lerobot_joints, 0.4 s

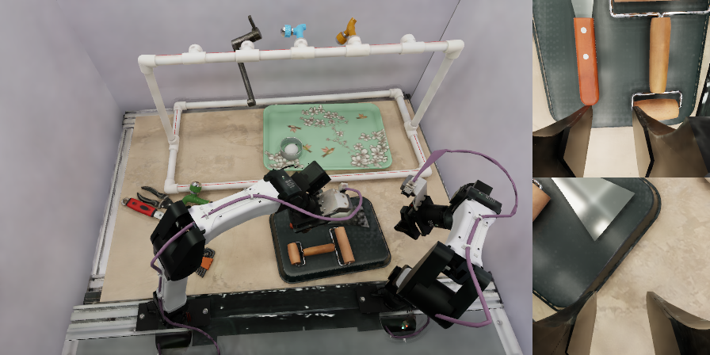R joints -44 66 46 -69 -45 -89, 186 -351 116, 49 50 -71, 71 -71 -1, 45. L joints -60 109 92 -48 11 23, 199 -77 123, 4 -45 -89, -100 -9 0, 37. Camera -155 42 971, 51 -2 -86, -7 -100 -2
{"right_j1.pos": -43.8, "right_j2.pos": 66.2, "right_j3.pos": 45.9, "right_j4.pos": -69.2, "right_j5.pos": -45.4, "right_j6.pos": -88.7, "right_grip.pos": 50, "left_j1.pos": -60.1, "left_j2.pos": 108.8, "left_j3.pos": 91.9, "left_j4.pos": -48.4, "left_j5.pos": 10.8, "left_j6.pos": 22.8, "left_grip.pos": 42}

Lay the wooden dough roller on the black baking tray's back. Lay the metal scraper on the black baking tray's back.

{"right_j1.pos": -43.8, "right_j2.pos": 66.2, "right_j3.pos": 45.9, "right_j4.pos": -69.2, "right_j5.pos": -45.4, "right_j6.pos": -88.7, "right_grip.pos": 51, "left_j1.pos": -59.9, "left_j2.pos": 103.0, "left_j3.pos": 87.2, "left_j4.pos": -49.9, "left_j5.pos": 10.8, "left_j6.pos": 22.7, "left_grip.pos": 43}
